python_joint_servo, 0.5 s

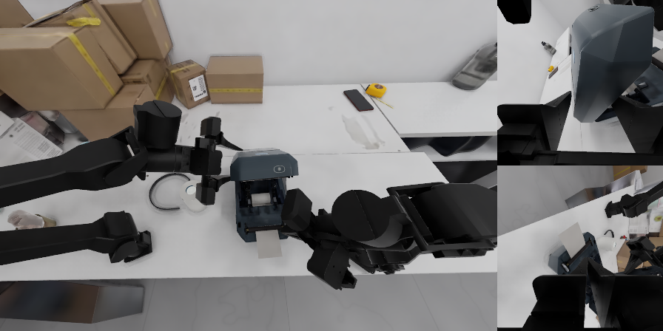R joints 41 39 34 -42 11 -70, 20 -83 150, 15 68 -72, 29 66 69, 0. L joints 15 54 35 -10 18 54, 165 32 193, 30 -83 -47, -79 7 -62, 60. Camera -86 -12 532, 58 3 -81, 4 -100 -1
right.servo_j([0.724, 0.673, 0.593, -0.736, 0.199, -1.227])
right.gripper.move(0.000)
left.servo_j([0.254, 0.949, 0.610, -0.175, 0.313, 0.941])
left.gripper.move(0.060)

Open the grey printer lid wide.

left.servo_j([0.328, 0.992, 0.665, -0.172, 0.311, 0.772])
left.gripper.move(0.063)
